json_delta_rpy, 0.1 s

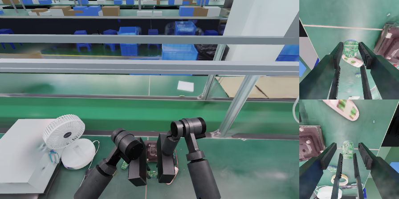R 414 -38 87, 1 14 -99, -100 -1 -1, 41. L 414 5 65, 2 -29 -96, 100 3 1, 28. Base. Camera 144 0 742, 76 0 -65, 0 -100 0

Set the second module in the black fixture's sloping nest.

{"right": {"position": {"x": 1.3, "y": 2.8, "z": -3.3}, "rotation": {"roll": 0.0, "pitch": -0.2, "yaw": -0.5}}, "left": {"grip": 0.18}}
